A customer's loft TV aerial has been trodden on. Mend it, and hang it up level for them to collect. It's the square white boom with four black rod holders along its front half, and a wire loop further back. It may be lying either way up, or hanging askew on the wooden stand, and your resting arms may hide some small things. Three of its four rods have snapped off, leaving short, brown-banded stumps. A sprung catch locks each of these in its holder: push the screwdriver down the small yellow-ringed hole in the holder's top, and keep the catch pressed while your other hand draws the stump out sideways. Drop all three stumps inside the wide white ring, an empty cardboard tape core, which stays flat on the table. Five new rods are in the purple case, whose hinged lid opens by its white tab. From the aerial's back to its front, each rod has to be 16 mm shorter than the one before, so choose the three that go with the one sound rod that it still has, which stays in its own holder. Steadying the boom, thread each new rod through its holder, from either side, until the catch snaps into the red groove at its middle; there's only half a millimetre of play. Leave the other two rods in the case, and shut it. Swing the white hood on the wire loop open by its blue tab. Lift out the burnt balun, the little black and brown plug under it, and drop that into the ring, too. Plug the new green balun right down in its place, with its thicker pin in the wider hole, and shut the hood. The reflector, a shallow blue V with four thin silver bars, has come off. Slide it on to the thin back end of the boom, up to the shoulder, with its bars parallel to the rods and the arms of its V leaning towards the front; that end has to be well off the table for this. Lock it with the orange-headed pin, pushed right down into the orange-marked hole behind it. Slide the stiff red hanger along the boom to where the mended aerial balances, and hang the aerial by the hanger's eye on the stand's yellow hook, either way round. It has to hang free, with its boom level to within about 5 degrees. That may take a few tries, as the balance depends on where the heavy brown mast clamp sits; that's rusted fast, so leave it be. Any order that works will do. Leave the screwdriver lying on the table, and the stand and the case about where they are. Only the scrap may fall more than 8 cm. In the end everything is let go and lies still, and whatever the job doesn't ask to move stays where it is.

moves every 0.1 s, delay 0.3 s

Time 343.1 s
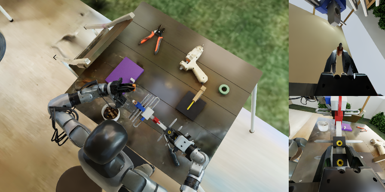C573 R523777291434534566566484574030e530754220 L487743332591460493529552580012e402760317

L503500487521509502490
L503501487521510502490
L503501487521510502490
L503502487520510502490
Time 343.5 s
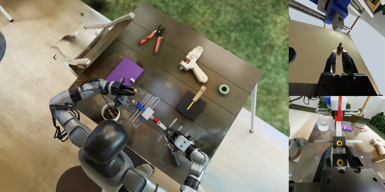C573 R523777291434534566566484574030e530754220 L488742326590466472539532586012e405758319

L502504487519510501490
L502505488518510500490
L502505491516508500490
L502504493514506500490
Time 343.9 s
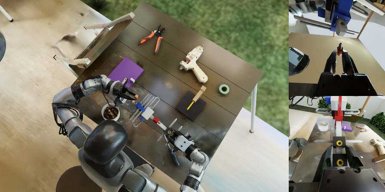C573 R523777291434534566566484574030e530754220 L489742320585476452551511585012e408757322

L501502498509503500490
L501501498508503499490
L501500498508503499490
L501501496510504498490e505492504
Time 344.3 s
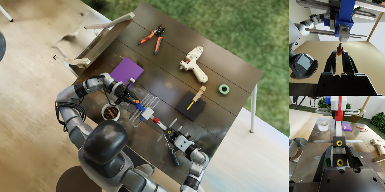C573 R523777291434534566566484574030e530754220 L490744315578486440561497579012e412758324

L501501497509504498490e504491504
L501500499507502498490
L501500501504501499490
L501498502503500499490
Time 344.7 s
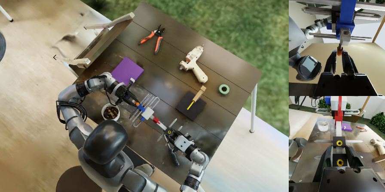C573 R523777291434534566566484574030e530754220 L490745313574491434565490575012e413757325

L501496503503499498490
L501496503502499498490
L500496504
L500496504
